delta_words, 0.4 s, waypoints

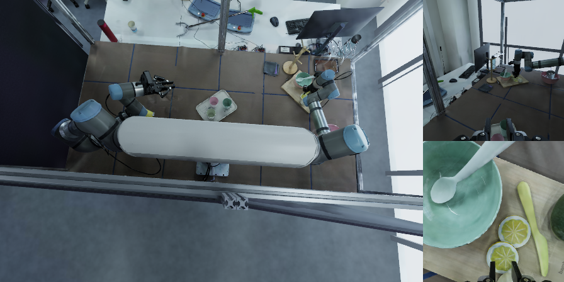R 804 1508 681, 0 100 0, 91 0 -42, 26. L -220 1026 516, 82 44 35, 40 0 -92, 24. Camera 1581, 1 98 18, 100 -1 0

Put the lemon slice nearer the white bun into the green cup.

R down 40 near 2 tipaway 0 open 44 L right 0 close 1
